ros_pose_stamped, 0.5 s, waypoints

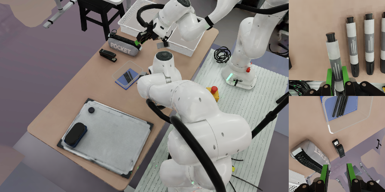R 526 -97 203, 54 24 -81, 27 86 44, 36. L 295 102 72, 0 0 -100, 19 -98 0, 19. Camera 50 710 1151, 26 -46 -85, -87 -49 0
right_pose: {position: {x: 0.5259, y: -0.0973, z: 0.2031}, orientation: {x: 0.193, y: 0.930, z: 0.184, w: 0.252}}
right_gripper: {position: 0.0365}
left_pose: {position: {x: 0.2954, y: 0.1017, z: 0.0718}, orientation: {x: -0.996, y: -0.094, z: 0.002, w: 0.001}}
left_gripper: {position: 0.0187}

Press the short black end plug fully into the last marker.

right_pose: {position: {x: 0.5265, y: -0.0974, z: 0.2032}, orientation: {x: 0.191, y: 0.932, z: 0.182, w: 0.250}}
right_gripper: {position: 0.0357}
left_pose: {position: {x: 0.3128, y: 0.1018, z: 0.0289}, orientation: {x: -0.996, y: -0.093, z: 0.004, w: 0.002}}
left_gripper: {position: 0.0000}
